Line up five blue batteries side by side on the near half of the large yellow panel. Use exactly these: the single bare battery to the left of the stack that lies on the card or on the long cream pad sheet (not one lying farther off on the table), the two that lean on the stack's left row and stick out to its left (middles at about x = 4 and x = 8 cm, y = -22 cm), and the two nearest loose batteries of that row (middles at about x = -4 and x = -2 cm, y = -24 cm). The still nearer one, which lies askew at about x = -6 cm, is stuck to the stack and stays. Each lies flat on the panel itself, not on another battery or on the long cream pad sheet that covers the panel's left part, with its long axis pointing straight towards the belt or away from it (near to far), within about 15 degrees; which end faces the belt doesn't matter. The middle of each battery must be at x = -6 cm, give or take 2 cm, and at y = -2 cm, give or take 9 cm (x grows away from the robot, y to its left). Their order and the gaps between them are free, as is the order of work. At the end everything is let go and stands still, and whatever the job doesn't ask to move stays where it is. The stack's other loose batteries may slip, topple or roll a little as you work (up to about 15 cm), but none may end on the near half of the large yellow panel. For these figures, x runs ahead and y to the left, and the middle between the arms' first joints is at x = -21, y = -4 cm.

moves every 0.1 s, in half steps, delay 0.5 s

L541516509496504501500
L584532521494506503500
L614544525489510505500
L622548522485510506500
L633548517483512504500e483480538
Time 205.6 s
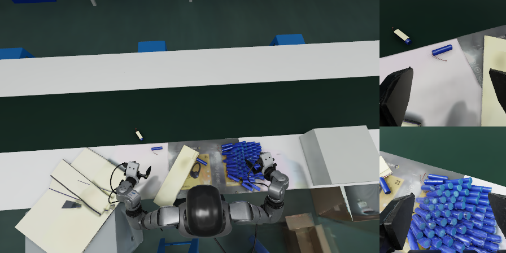C569 R576730296464561571590504543080e588724231 L437734286525559577596495473080e439731222

L646544513484514502500
L659546505484516500500
L654550498482516500500e494482560
L639556488480514501500e504490561
L631556489482510502500
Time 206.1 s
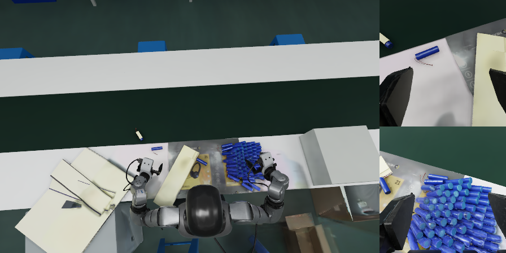C569 R576730296464561571590504543080e588724231 L452742292523563574596500470080e440732227

L633554483482512500500
L624556480483510504500
L611558480485510508500
L603558485489510509500e575526540
L567568497493508509500e550518519
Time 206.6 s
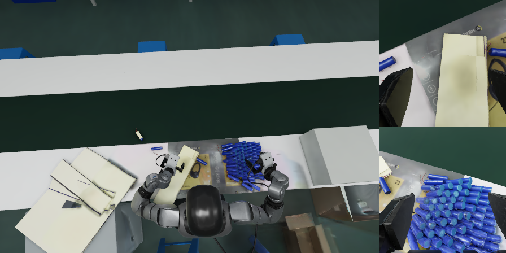C569 R576730296464561571590504543080e588724231 L485751296528570566592501460080e442732242

L540578505493508507500
L519552507497506504500
L511520506
L510498501
L510494501
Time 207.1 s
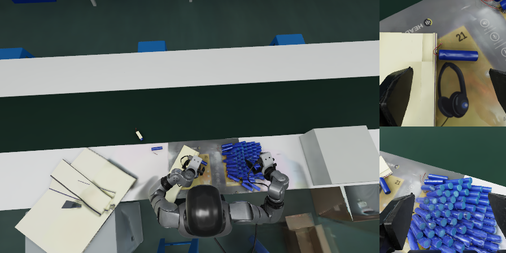C569 R576730296464561571590504543080e588724231 L507763292531577556589498454080e456739252

L510492501
L508494501
L506494501
L504496501
L502496500
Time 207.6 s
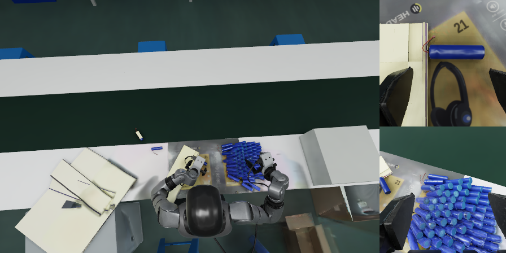C569 R576730296464561571590504543080e588724231 L510772293529580553588500452080e459740252

hold
hold
hold
hold
L505510509
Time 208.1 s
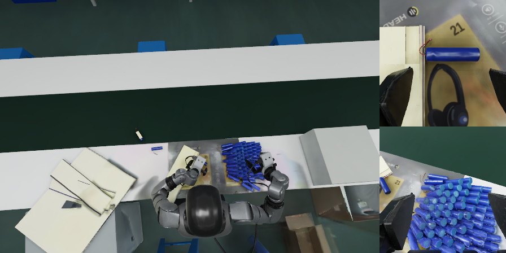C569 R576730296464561571590504543080e588724231 L511771293530579553587499452080e459740253

L510516515
L512522518
L508520515
L505514509
L503512508
L503512506
L503514508
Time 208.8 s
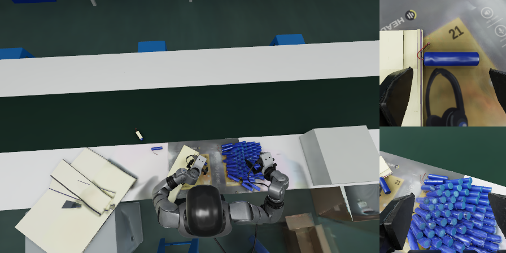C569 R576730296464561571590504543080e588724231 L512772295531579553587499451080e460740253

L505514509
L505514509
L503510506
L501506504
hold
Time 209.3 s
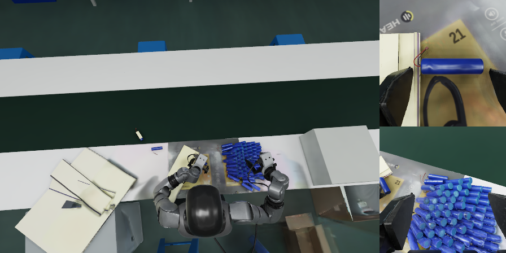C569 R576730296464561571590504543080e588724231 L513775297530579553587499451080e462740254

hold
hold
L500500500500498500474
L500500500500498500474
L500500500500498500486
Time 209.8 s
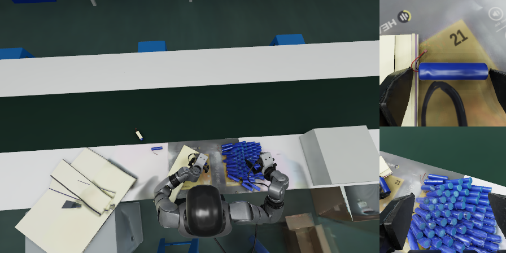C569 R576730296464561571590504543080e588724231 L514777298530579553587499452080e462740255

L500502500500498500489
L500502500500500500489
L498500500500500500489
L498474498
L498446498500504500490
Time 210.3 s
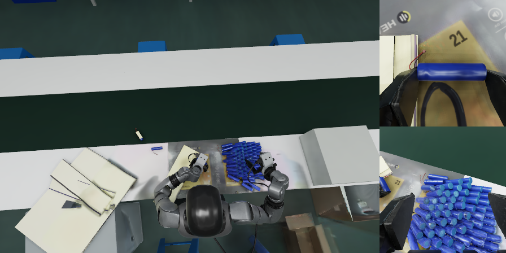C569 R576730296464561571590504543080e588724231 L514777298530579553588499452067e463741255

L509438475498528500490
L518444452498552502490
L523468430496570503490
L526484421496576503490
L525496415496578503490
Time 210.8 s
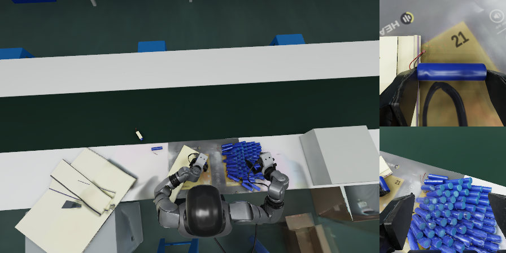C569 R576730296464561571590504543080e588724231 L514775298529579554588500452067e462740255

L523498418497578504490
L518510424499576506490
L516522427499576506490
L506544454499556504490e484472514
L503558478500534502490
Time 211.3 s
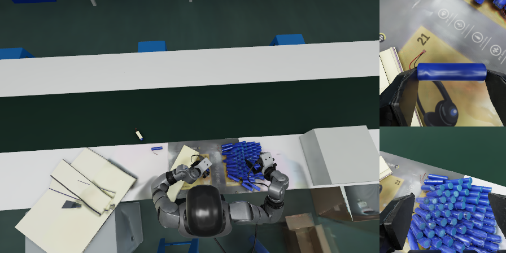C569 R576730296464561571590504543080e588724231 L519766285550580533556499417067e459734261

L501542494500514500490
L500520502
L499504504
L497502506
L497500506
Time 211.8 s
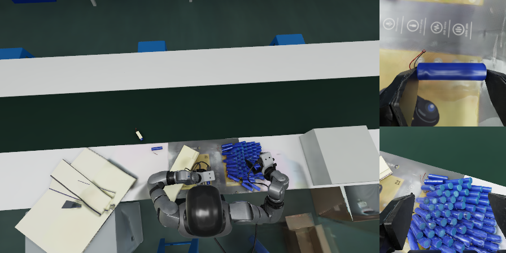C569 R576730296464561571590504543080e588724231 L522770273557582506513498401067e456729264

L497500506
L499500504
L499500504
hold
hold
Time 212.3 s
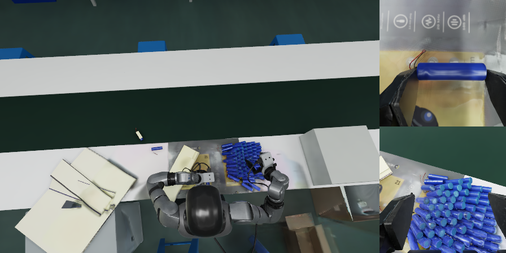C569 R576730296464561571590504543080e588724231 L523774272557582503508499400067e456729264

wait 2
L500504500
L502510498
L502514498
L501516496
L503510494
L503504494
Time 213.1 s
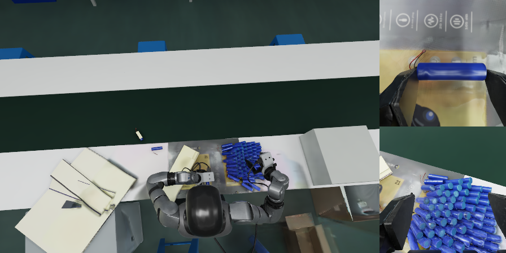C569 R576730296464561571590504543080e588724231 L522774273557582504509499400067e455729264

L503502496498502500514
L503500496498502500514
L503500496500502500510
hold
hold
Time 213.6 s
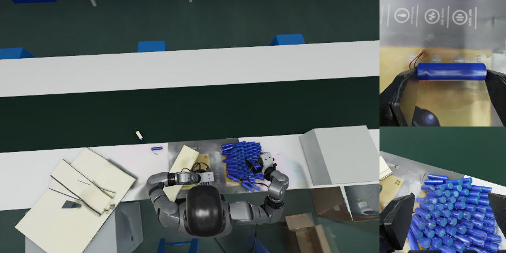C569 R576730296464561571590504543080e588724231 L522777273557582505510499400067e455729263

hold
hold
L503464504514516500500
L507428509528530500500
L518432518544546500500
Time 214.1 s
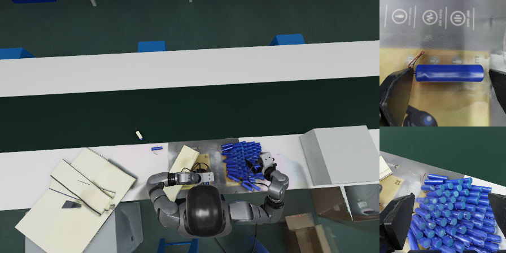C569 R576730296464561571590504543080e588724231 L523777272557582504509498400079e456728264

L522458529552552501500
L531480542559556500500
L534490545561558498500
L534496549561560500500
L534496547561562500500
L536494549563562500500e517480512
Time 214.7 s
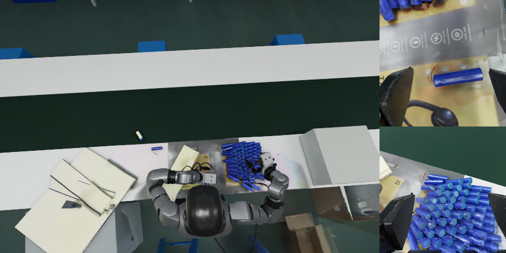C569 R576730296464561571590504543080e588724231 L525766275558581508489518402079e457722269

L534494551563560498500e517486510
L537492555565560498500
L537492555565560498500
L540504550552548501500
L541516544540536501500
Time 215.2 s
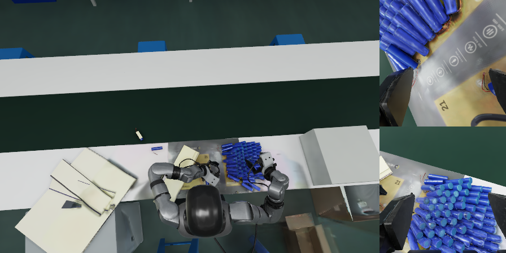C569 R576730296464561571590504543080e588724231 L534763286566574516447560440079e462712275

L536522537524518501500
L528522532512506500500
L513512526
L504504519
L498498514
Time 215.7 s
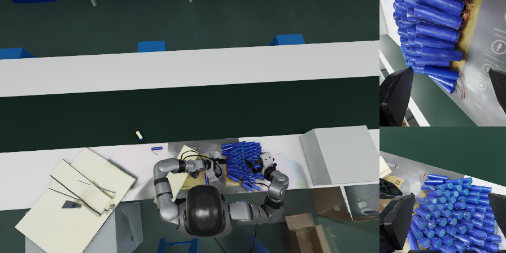C569 R576730296464561571590504543080e588724231 L543763293573566516435575490079e468710278

L498496512
L499496510
L499496510
L499496510
L499496508
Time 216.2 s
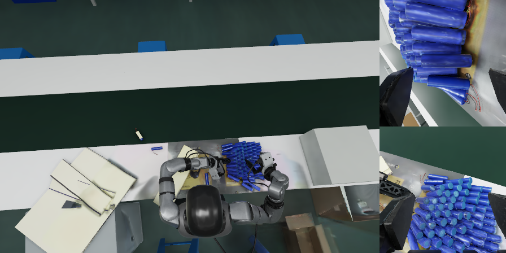C569 R576730296464561571590504543080e588724231 L548766296574565515434575500079e474712278

L499496506
L499498504
L500498502
hold
hold
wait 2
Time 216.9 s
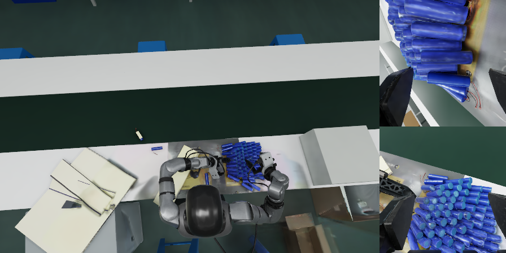C569 R576730296464561571590504543080e588724231 L548766297574565516434575500079e475712278

hold
L510506501
L518512502
L516512504502498500500
L514512502
L514512502
L514514502
L510512499
L508512501
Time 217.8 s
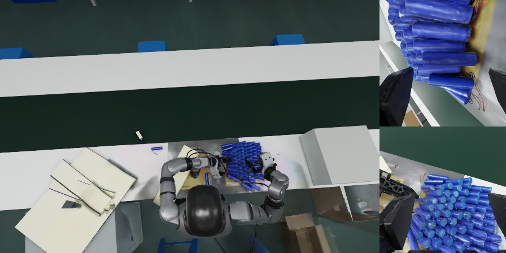C569 R576730296464561571590504543080e588724231 L550767297575565517434575500079e476713278

L510512501
L512514502
L506512499
L500508498
L499506496
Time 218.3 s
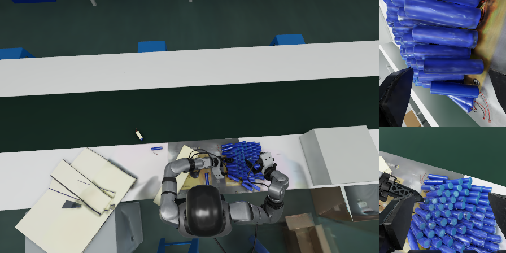C569 R576730296464561571590504543080e588724231 L553768297575564517435576500079e480715277

L498506498
L498506498
L498506498
L500506498
hold
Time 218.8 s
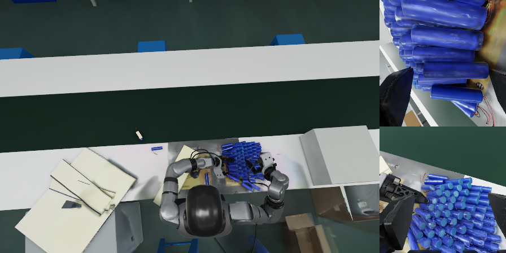C569 R576730296464561571590504543080e588724231 L555769298575564517435576501079e482716277

hold
hold
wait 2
L498502498500500500475
L498502498500500500475
L500498500500500498486
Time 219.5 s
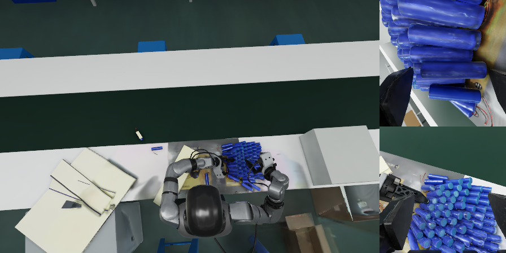C569 R576730296464561571590504543080e588724231 L555770298575564517435576501079e482716277

L502496502500500498489
L502496500500500498489
L502496502500500498489
L484474496498496498490
L465454491494492499490
L449454473474474499490
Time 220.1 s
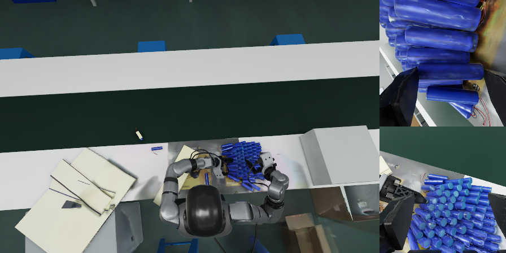C569 R576730296464561571590504543080e588724231 L554770298574565517434575500067e480715277

L448464453456460498490
L447480445444450499490
L449490443440448498490
L449494445440446498490
L446494447441444500490
L446494447441444500490e458536468
L444496448441446500490e460542465
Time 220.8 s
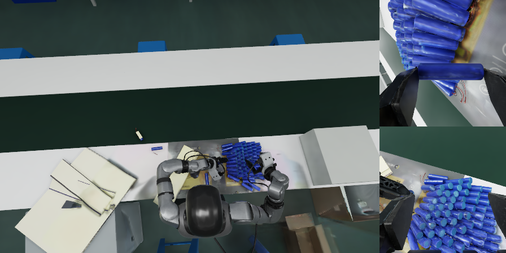C569 R576730296464561571590504543080e588724231 L542764294570569520437572470067e468713277

L444494450442446498490
L446492453444446499490
L448502453443446501490
L447512455443446501490
L463534471456458500490
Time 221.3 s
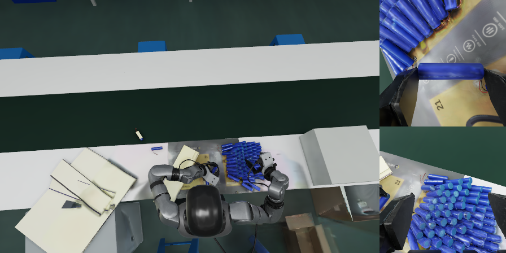C569 R576730296464561571590504543080e588724231 L529765282562577514463545418067e458719271

L478550485468470500490
L493538495484486500490
L498516498494496499490
L501504494
L501502492
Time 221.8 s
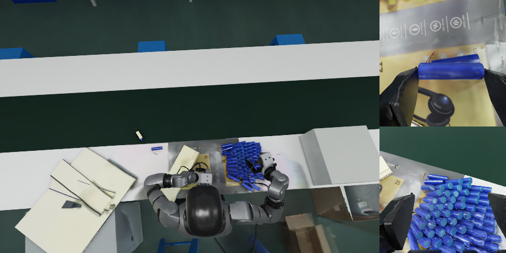C569 R576730296464561571590504543080e588724231 L518768273558581506499508400067e452728262

L501500492
L501500492
L501500494
L503500494
L503500496
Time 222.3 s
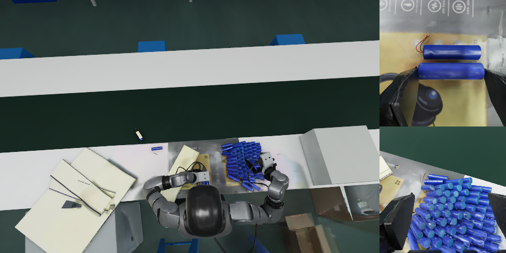C569 R576730296464561571590504543080e588724231 L516773273557582504510498400067e451731258

hold
hold
hold
L500506500
L500512500
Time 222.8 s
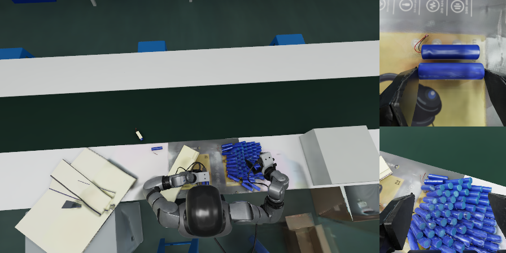C569 R576730296464561571590504543080e588724231 L516773272557582504509498400067e451731258

L502516500
L500518502
L500512500
L500506500
L500502500500500500514
L500500502500500500514
L498500502500500500510
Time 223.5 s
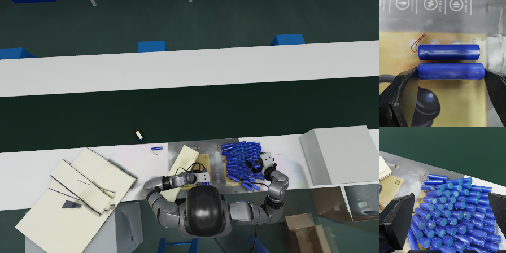C569 R576730296464561571590504543080e588724231 L517775272557582503509498400067e451732257

hold
hold
hold
hold
L501466506514512502500
